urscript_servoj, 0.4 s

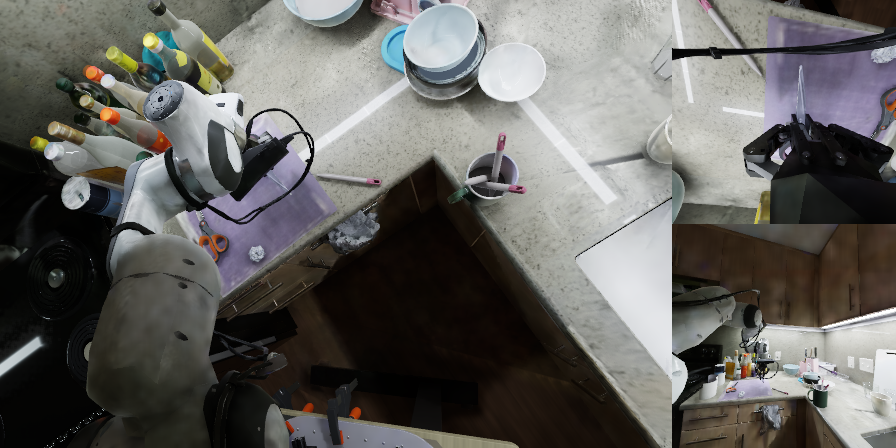R joints 6 41 11 -84 -8 125 -24, 694 183 69, -1 0 -100, -69 72 0, 19. Camera 450 -201 852, 14 26 -96, 3 -97 -26
servoj([0.1087, 0.7235, 0.1897, -1.4659, -0.1462, 2.1902, -0.4146])
rq_move(201)

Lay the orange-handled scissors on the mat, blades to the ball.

servoj([0.2336, 0.7653, 0.1332, -1.3903, -0.1057, 2.1698, -0.0088])
rq_move(255)
